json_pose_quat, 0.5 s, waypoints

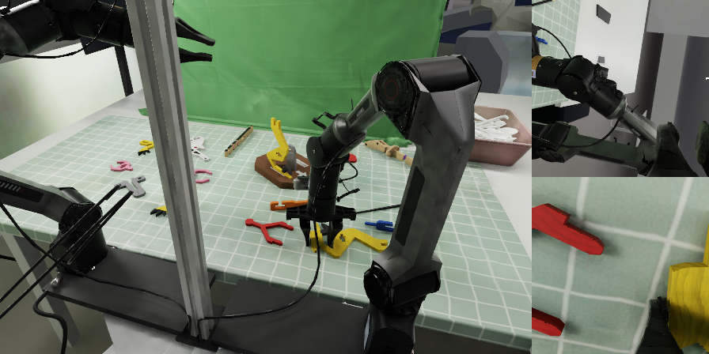R 182 -152 12, 0 0 -100, 28 -96 0, 42. L 157 67 406, 35 -90 -27, 13 -23 96, 20. Camera -390 -207 531, 81 25 -54, 29 -96 0
{"right": {"position": [0.182, -0.152, 0.012], "rotation": [0.002, 0.990, 0.142, -0.002], "gripper": 0.042}, "left": {"position": [0.157, 0.067, 0.406], "rotation": [0.597, 0.779, 0.162, 0.102], "gripper": 0.020}}

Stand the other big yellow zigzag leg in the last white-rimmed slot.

{"right": {"position": [0.184, -0.150, 0.034], "rotation": [-0.005, 0.990, 0.142, 0.002], "gripper": 0.000}, "left": {"position": [0.156, 0.066, 0.406], "rotation": [0.595, 0.780, 0.163, 0.101], "gripper": 0.022}}
